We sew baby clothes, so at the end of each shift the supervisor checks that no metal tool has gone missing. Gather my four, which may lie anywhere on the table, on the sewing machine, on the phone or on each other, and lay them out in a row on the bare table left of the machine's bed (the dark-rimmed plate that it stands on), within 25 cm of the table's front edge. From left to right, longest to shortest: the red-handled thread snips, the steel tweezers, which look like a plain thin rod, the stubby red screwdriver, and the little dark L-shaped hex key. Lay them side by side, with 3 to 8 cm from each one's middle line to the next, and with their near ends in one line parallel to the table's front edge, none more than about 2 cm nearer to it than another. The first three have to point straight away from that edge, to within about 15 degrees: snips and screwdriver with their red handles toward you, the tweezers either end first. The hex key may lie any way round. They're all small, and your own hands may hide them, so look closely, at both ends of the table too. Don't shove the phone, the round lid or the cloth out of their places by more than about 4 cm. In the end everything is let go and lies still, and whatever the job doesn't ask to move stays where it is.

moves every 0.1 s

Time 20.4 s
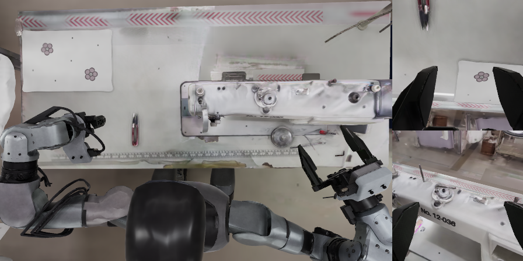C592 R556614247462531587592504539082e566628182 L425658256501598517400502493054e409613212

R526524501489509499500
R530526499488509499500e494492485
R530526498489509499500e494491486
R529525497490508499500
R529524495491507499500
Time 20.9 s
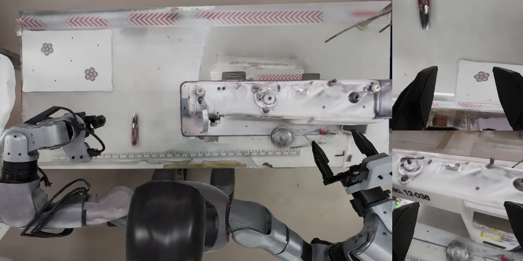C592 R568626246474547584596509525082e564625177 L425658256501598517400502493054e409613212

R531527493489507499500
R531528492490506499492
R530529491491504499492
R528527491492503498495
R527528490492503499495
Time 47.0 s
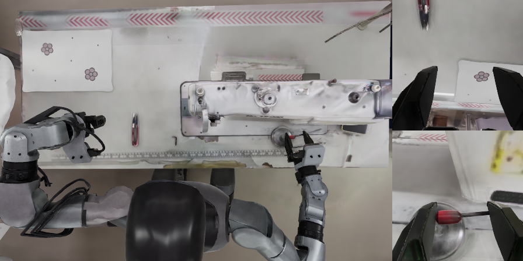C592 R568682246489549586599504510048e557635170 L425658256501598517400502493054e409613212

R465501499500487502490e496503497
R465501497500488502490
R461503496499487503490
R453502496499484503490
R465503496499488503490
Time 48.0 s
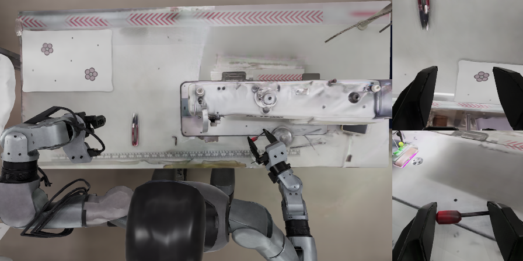C592 R539683246458546578590510542048e556636170 L425658256501598517400502493054e409613212

R459502493500487503490
R452503493500485503490
R465503494499489502490
R465503493499489502490
R461502492500488503490e497512504
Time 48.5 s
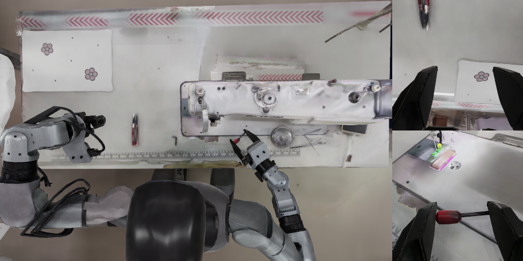C592 R524683245444544570581512557048e556639172 L425658256501598517400502493054e409613212

R454502491501486504490e497516506
R453502490501485503490
R451502488500483503490
R457502489500486503490
R457502488501485502490
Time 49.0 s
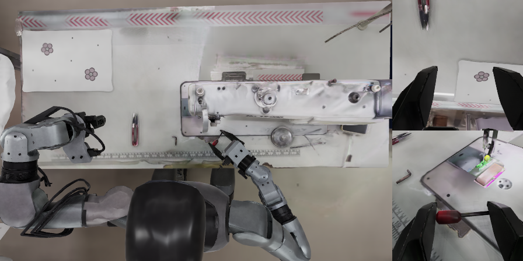C592 R507684243430541559568512573048e556646176 L425658256501598517400502493054e409613212

R455502487501484502490
R461501488501486502490
R461502486501485501490
R457501485502483500490
R462500486502485501490
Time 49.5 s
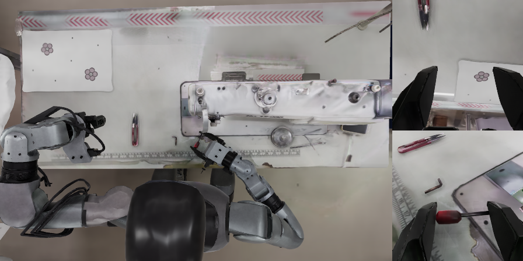C592 R491685241420539545552508585048e554654184 L425658256501598517400502493054e409613212

R462501483502483500490
R459502483503480500490
R467502485502483499490
R469503483501482499490
R467502484502480498490
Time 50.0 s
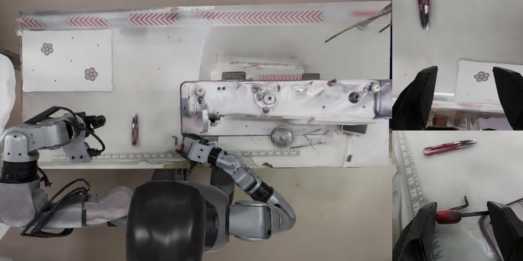C592 R478685239412538530533502594048e551660193 L425658256501598517400502493054e409613212

R464501488503478498490
R467503488502478497490
R472503493500479497490
R474503497499480496490
R479504501497484497490
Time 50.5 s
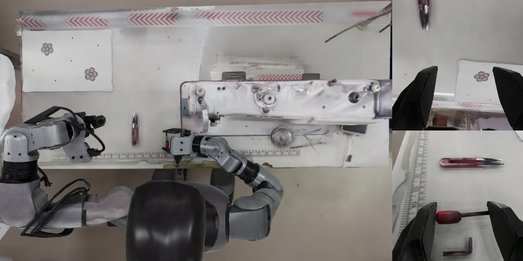C592 R466685242409541508507497600048e545665209 L425658256501598517400502493054e409613212

R483505502496487498490
R489508499496491499490
R492508496498494500490
R494509493499495501490
R494508492500495501490
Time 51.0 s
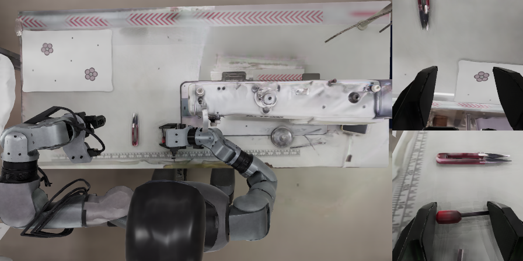C592 R463690244410543501501501600048e541666214 L425658256501598517400502493054e409613212

R495507492501495501490
R495505492501496501490
R495503492501496501490
R496503493501496500490
R497503493500496499490
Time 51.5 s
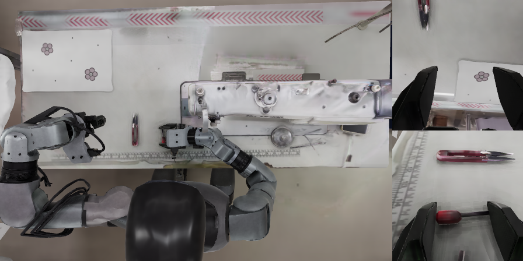C592 R463691244409541500500500600048e541666214 L425658256501598517400502493054e409613212

R497503493500496499490
R497504493500496498515
R498503493500496498515
R498503493500497498512
R498501494
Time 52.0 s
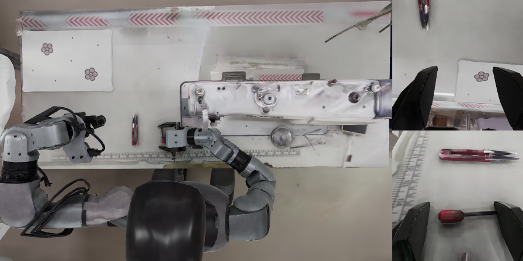C592 R462692243409542499499500600061e540666214 L425658256501598517400502493054e409613212

R498501495
R499501497
hold
R500493499
R500486500
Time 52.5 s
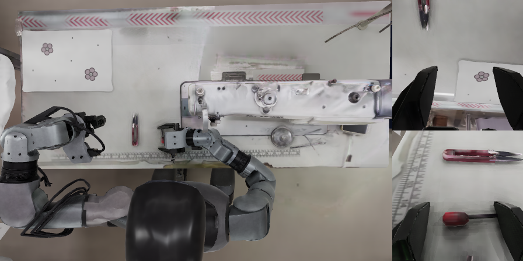C592 R462692242410543497498501600061e541666214 L425658256501598517400502493054e409613212

R511480500
R520476503
R515480503501500504500
R503486502501500504500
R498491502501500504500
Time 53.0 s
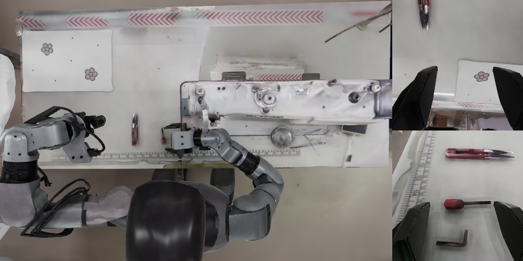C592 R468687242411545497497501600061e545664214 L425658256501598517400502493054e409613212

R498493501501500503500
R498493501
R497493501
R498494501
R499497501
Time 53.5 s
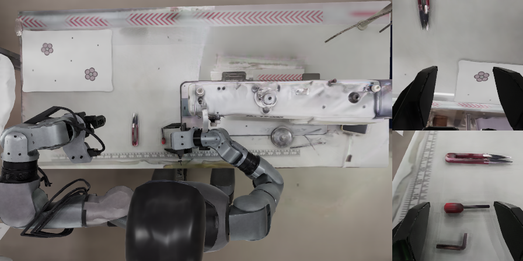C592 R468686242410543497497500600061e545664214 L425658256501598517400502493054e409613212

R499498501
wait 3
R502500494501495499500
R504500487503491499500
R510500477504484497500
R515501471506480496500
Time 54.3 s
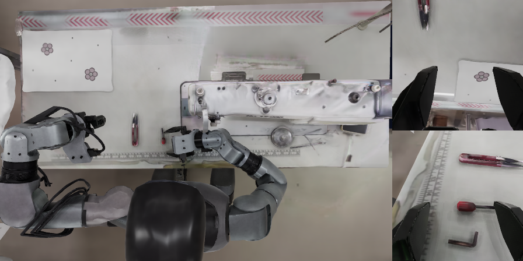C592 R470685237411544488486498599061e547662214 L425658256501598517400502493054e409613212

R524504471506478493500
R529504473505478492500
R521503483503486494500
R524502487503488494500
R531503489503487492500
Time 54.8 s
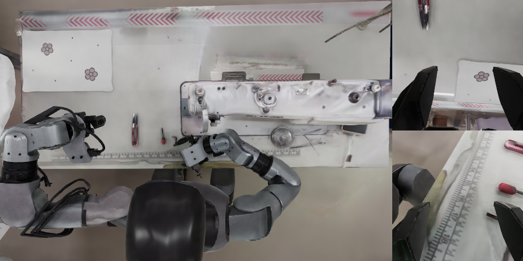C592 R481687228422554470461496592061e554656215 L425658256501598517400502493054e409613212

R531503491503488491500
R532500493503489491500
R536500495503488490500
R534500497503490491500
R533498498503490491500
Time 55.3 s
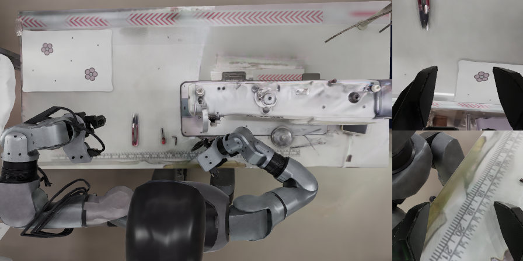C592 R495688225437566460446499584061e561648214 L425658256501598517400502493054e409613212

R538497499504490489500
R536497499504491489500
R536496501504491489500
R538496501504490488500
R535497501503492489500
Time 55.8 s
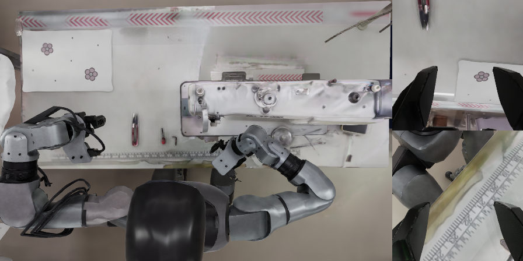C592 R510687224453577456435504576061e566639213 L425658256501598517400502493054e409613212

R536497502504492488500e507472500
R540497502504492487500e506469500
R536498501503493488500
R534498502502494488500
R540497504504494485500
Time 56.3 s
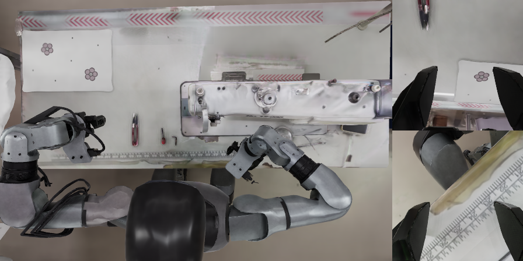C592 R524685223472585455428512568061e568629213 L425658256501598517400502493054e409613212

R538498505504495485500
R539497506504495485495
R542497506504495484495
R541497506504496484500
R541496506504498484500
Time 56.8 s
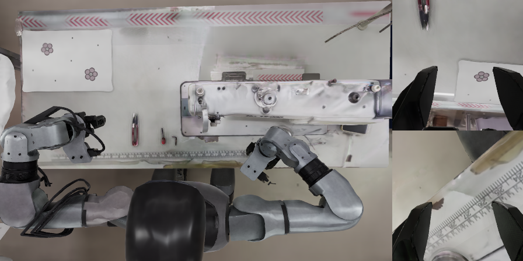C592 R542684224497591458426526562057e569619210 L425658256501598517400502493054e409613212

R543495506505499483500e497478496
R542495506505499483500
R540497505505501485500
R543497505506503485500
R543496506506504485500
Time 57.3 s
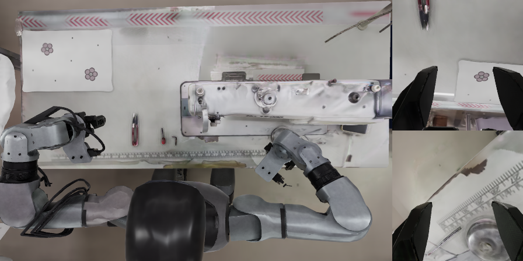C592 R558682225518591463432539563057e567611209 L425658256501598517400502493054e409613212

R543498507508507486500
R545500507510510487500
R537499506509509490500
R530501507511509494500
R528504508513511496500
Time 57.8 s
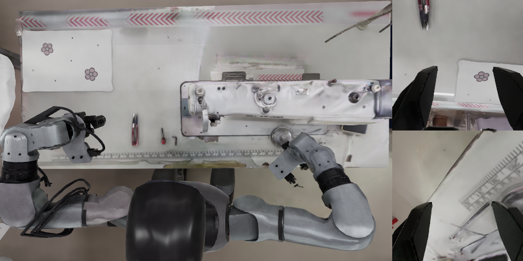C592 R571682226524593471444537574057e566606207 L425658256501598517400502493054e409613212

R529505510515513498500
R526506512516513500500
R520502509511509499500
R518501509511508499500
R516500510512508499500
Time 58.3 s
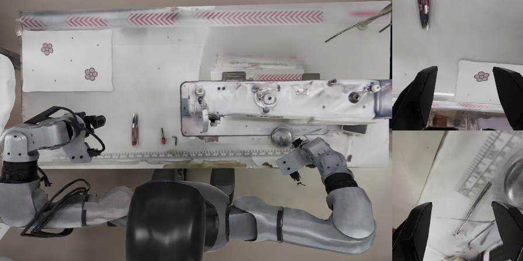C592 R576685229518597484453523585057e565605207 L425658256501598517400502493054e409613212

R517500509512508499500
R516499509511507499500
R517498509510507499500
R517497509510506499500
R515497506507505498500
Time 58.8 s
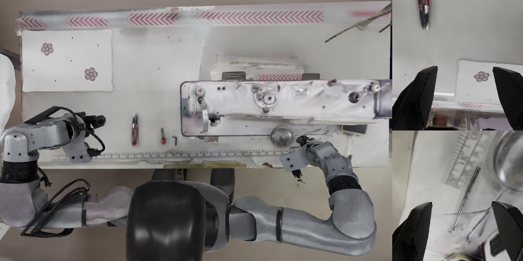C592 R578687233513599498461507592057e564604206 L425658256501598517400502493054e409613212

R514496505506504497500
R514496506507504497500
R514496504505504497500
R513496502503503497500
R513496501502502496500
